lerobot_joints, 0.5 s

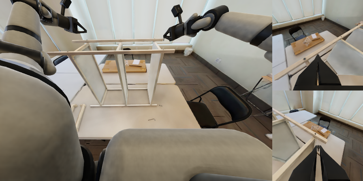R joints -76 49 -49 -89 72 30 -9, 675 -131 572, 79 48 -37, 56 -81 15, 9. L joints -65 41 0 -55 14 41 -69, 686 394 599, 75 -50 -44, -56 -83 0, 0. Torso joints 699. Base. Camera 65 60 678, 70 1 -71, 0 -100 0
{"right_j1.pos": -75.5, "right_j2.pos": 49.2, "right_j3.pos": -48.5, "right_j4.pos": -89.4, "right_j5.pos": 72.3, "right_j6.pos": 29.5, "right_j7.pos": -8.5, "right_grip.pos": 9, "left_j1.pos": -65.2, "left_j2.pos": 40.9, "left_j3.pos": -0.1, "left_j4.pos": -55.3, "left_j5.pos": 14.3, "left_j6.pos": 40.6, "left_j7.pos": -69.5, "left_grip.pos": 0, "t1.pos": 698.7, "forward.pos": 0.0, "left.pos": 0.0, "turn_left.pos": 0.0}

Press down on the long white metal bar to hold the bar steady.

{"right_j1.pos": -75.9, "right_j2.pos": 41.6, "right_j3.pos": -41.7, "right_j4.pos": -85.6, "right_j5.pos": 82.1, "right_j6.pos": 35.9, "right_j7.pos": 1.5, "right_grip.pos": 0, "left_j1.pos": -67.4, "left_j2.pos": 28.2, "left_j3.pos": -0.2, "left_j4.pos": -50.3, "left_j5.pos": 10.3, "left_j6.pos": 37.2, "left_j7.pos": -66.8, "left_grip.pos": 0, "t1.pos": 698.7, "forward.pos": 0.0, "left.pos": 0.0, "turn_left.pos": -0.1}
